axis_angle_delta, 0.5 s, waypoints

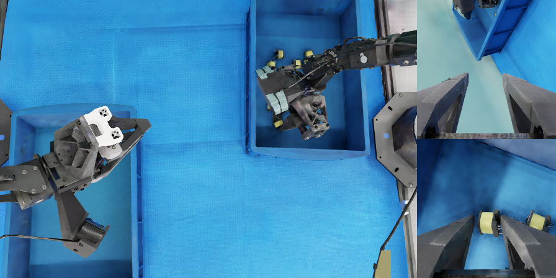R 38 -173 26, -33 32 -89, 91 35 -21, 22. L -41 89 267, 44 -74 -51, -26 44 -86, 30. Camera -163 9 802, 21 -4 -98, 0 -100 4

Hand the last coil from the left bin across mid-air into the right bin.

right position: 0.3 -0.1 8.6; rotation: 0.18 -0.12 -0.98 0.5; gripper: 2.4
left position: 0.0 0.0 0.0; rotation: -0.13 0.95 0.28 0.1; gripper: 3.0
